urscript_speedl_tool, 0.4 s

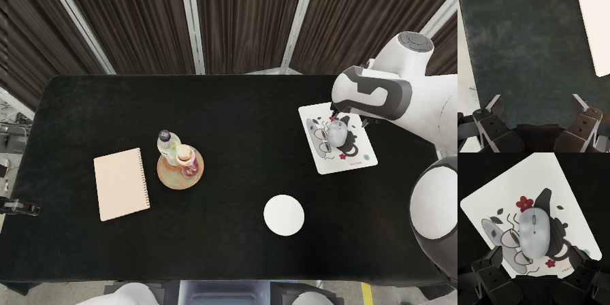R 378 745 407, 1 100 0, 94 -1 -34, 85. L -550 704 117, 0 100 0, 100 0 -4, 84. Camera 854, 0 93 37, 100 0 0

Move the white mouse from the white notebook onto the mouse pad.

speedl(in_tool([0.001, -0.001, -0.002, 0.00, 0.00, 0.00]), a=5) # right
rq_move(0) # right
speedl(in_tool([0.000, 0.000, 0.000, 0.00, 0.00, 0.00]), a=5) # left
rq_move(1) # left
